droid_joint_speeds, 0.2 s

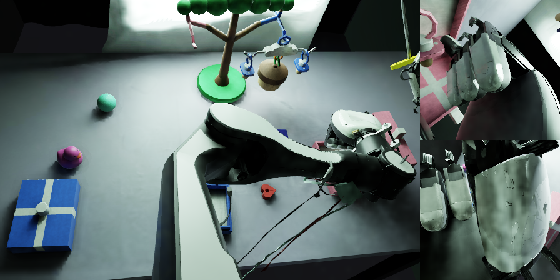R joints -67 -28 64 135 -86 28, 420 -247 328, 92 33 20, 28 -93 25, 9, tips 16 89 75, 15 53 79, 21 74 13, 40 72 5, 56 71 -7. L joints 24 -127 82 88 73 -44, 371 -216 47, -3 -52 -85, 100 -7 1, 40, tips 25 -102 79, 27 -36 82, 20 -73 15, 36 -72 4, 53 -71 -8. Camera -5 209 702, 54 -14 -83, -9 -99 11

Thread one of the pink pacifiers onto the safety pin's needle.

[0.00, 0.00, 0.00, 0.00, 0.00, 0.00, 1.00, 0.000, 0.000, 0.000, 0.000, 0.000, 0.000, 0.000, 0.000, 0.000, 0.000, 0.000, 0.000, 0.000, 0.000, 0.000, -0.37, 0.21, -0.31, -0.53, 0.15, 0.14, 1.00, 0.000, 0.000, 0.000, 0.000, 0.000, 0.000, 0.000, 0.000, 0.000, 0.000, 0.000, 0.000, 0.000, 0.000, 0.000]
